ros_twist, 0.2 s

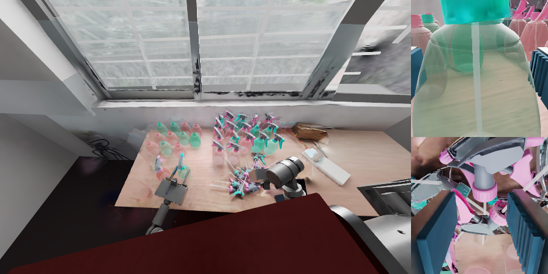R 208 -331 117, 16 -4 -99, 18 98 -1, 33. L 349 68 109, 86 -50 1, -50 -86 0, 66. Base. Head -11 51. Camera 60 -15 754, 61 -12 -78, -20 -98 0

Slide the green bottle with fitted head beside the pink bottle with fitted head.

right_twist: {linear: {x: 0.000, y: 0.000, z: 0.000}, angular: {x: 0.00, y: 0.00, z: 0.00}}
right_gripper: {position: 0.032}
left_twist: {linear: {x: -0.015, y: 0.121, z: -0.037}, angular: {x: 0.06, y: 0.10, z: 0.36}}
left_gripper: {position: 0.059}
cmd_vel: {linear: {x: 0.000, y: 0.000}, angular: {z: 0.00}}
head: {pan: 0.00, tilt: 0.00}
